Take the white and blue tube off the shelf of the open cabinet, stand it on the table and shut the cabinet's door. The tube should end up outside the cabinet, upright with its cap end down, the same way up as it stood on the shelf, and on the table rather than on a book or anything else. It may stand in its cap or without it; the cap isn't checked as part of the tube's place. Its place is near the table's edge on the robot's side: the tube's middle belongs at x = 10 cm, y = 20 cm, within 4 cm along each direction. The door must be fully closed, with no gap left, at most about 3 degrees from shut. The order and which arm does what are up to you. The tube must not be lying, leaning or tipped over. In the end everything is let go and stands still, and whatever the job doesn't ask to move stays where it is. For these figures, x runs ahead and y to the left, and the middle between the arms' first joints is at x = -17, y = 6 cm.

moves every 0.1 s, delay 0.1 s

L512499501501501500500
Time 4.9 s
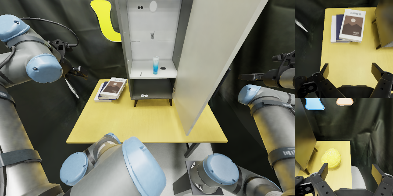C545 R635586373500552585600501499088 L405589373499587550600500501088

L523499503502502500500
L543498505504504499500
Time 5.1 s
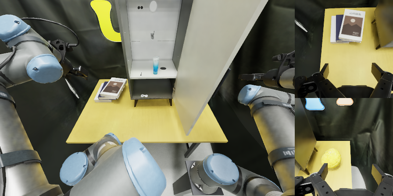C545 R635586373500552585600501499088 L407589373500586550600500500088

L553497507505505499500
L566496509507508498500
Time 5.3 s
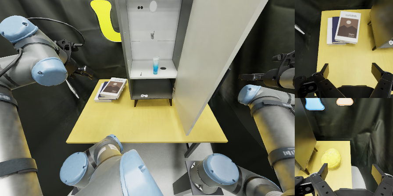C545 R635586373500552585600501499088 L415589374501585552600500498088

L570496511508509498500
L573497513510510498500
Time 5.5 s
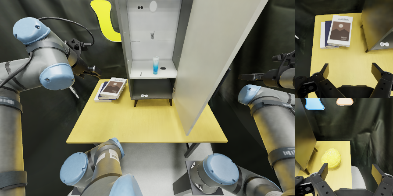C545 R635586373500552585600501499088 L426588375505583556600499493088

L572497514511510498500
L571498516511511498500
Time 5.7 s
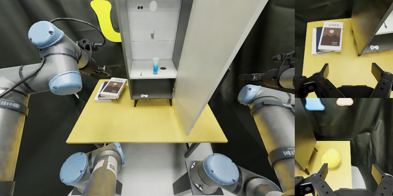C545 R635586373500552585600501499088 L440587378510579561599498487088

L571498517511512497500
L571498520510512497500
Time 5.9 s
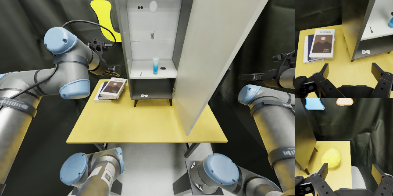C545 R635586373500552585600501499088 L452586380515574565598498480088

L570499521510511497500
L569499524510510498500
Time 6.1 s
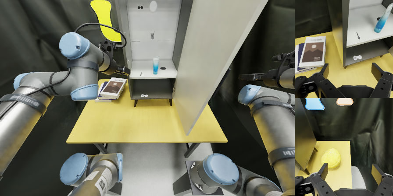C545 R635586373500552585600501499088 L465586384522569569596498472088

L568501526510510498500
L566502532508509498500
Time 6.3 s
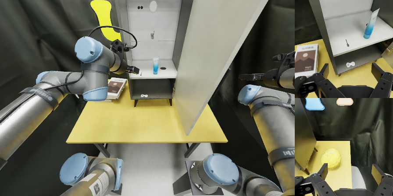C545 R635586373500552585600501499088 L478586388527564572594499466088

L564502535507508498500
L555502537505505499500
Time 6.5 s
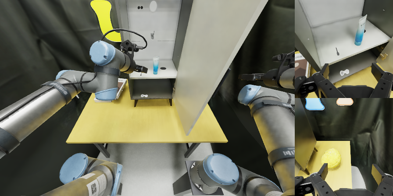C545 R635586373500552585600501499088 L490586394532560573592499461088

L547503536503503500500
L532503530
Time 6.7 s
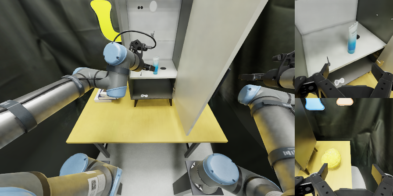C545 R635586373500552585600501499088 L501587402535558574591500458088

L523503524
L510502512
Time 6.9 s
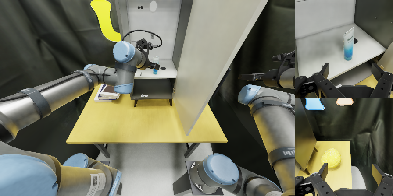C545 R635586373500552585600501499088 L506588406535558574590500457088

L505500506
hold
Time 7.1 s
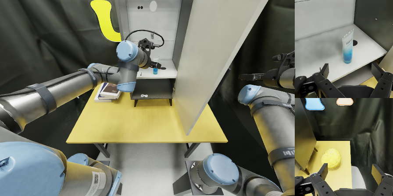C545 R635586373500552585600501499088 L507588408535558574590500457088

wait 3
L502506506
L505512512
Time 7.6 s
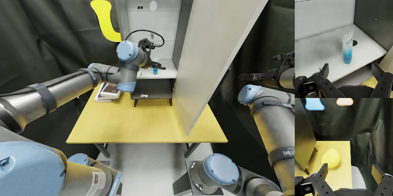C545 R635586373500552585600501499088 L507588408535558574590500457088

L509520521
L511524525
